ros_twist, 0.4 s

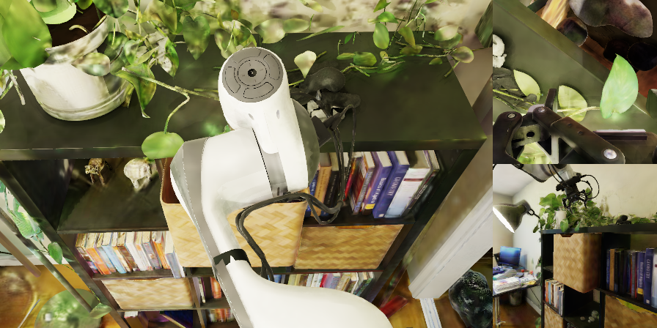R 561 50 464, 47 -8 -88, -46 83 -32, 88. Camera 41 106 1076, 60 -4 -80, -7 -100 0

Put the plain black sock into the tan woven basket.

twist: {linear: {x: 0.073, y: -0.025, z: 0.030}, angular: {x: 0.11, y: -0.26, z: -0.64}}
gripper: {position: 0.088}
